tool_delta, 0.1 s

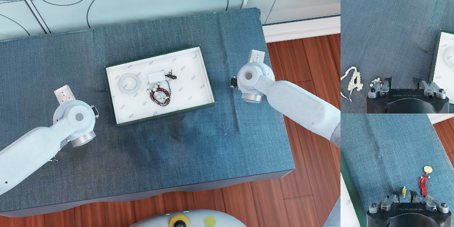R 238 1256 461, 3 96 28, 98 3 -20, 20. L -265 1167 329, -13 95 29, 89 -2 46, 45. Camera 1274, 0 96 28, 100 0 0

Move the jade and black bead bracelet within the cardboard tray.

R500500499500500500499 L500500500
